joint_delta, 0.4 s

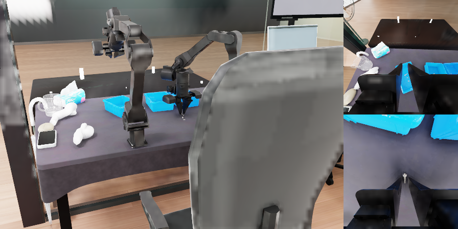R joints 38 98 57 -50 0 30, 219 -57 18, -1 0 -100, 14 -99 0, 14. L joints 0 69 73 -43 0 1, 354 230 278, 77 0 -64, -1 -100 -1, 12. Camera -1027 516 521, 86 -36 -35, -38 -92 0

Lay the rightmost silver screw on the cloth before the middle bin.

R500503492512500496486 L500500500500500500501
